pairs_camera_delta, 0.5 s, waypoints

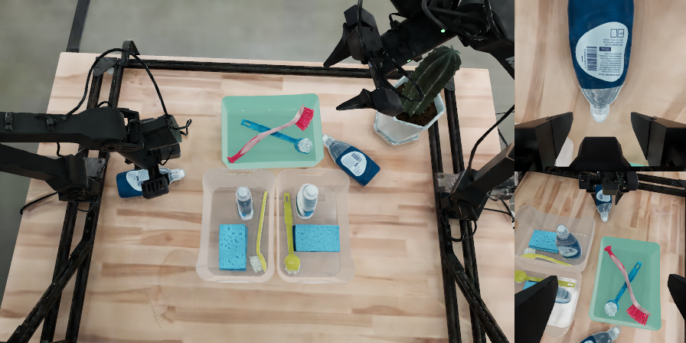R 135 -148 649, -67 34 66, -19 -94 29, 79. L -228 -5 917, 18 31 93, -25 -90 35, 67. Camera 939, 0 -30 -95

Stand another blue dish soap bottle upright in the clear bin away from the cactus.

R: position x=+0 y=+0 z=+0 rotation rx=+0.0 ry=+0.1 rz=+0.0 grip=+1 | L: position x=+21 y=-3 z=+6 rotation rx=-3.6 ry=-15.8 rz=+5.9 grip=-9
